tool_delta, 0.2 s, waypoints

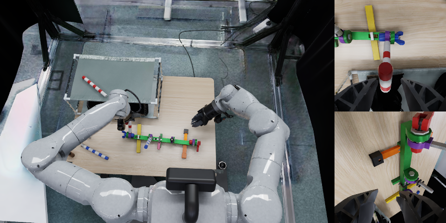R 129 1197 439, -66 70 -26, -20 -50 -84, 31. L -195 1111 426, -2 99 15, -100 -4 9, 32. Camera 1304, 0 92 38, 100 0 0

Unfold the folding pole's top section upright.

R500500500500500500501 L508496500501473501499
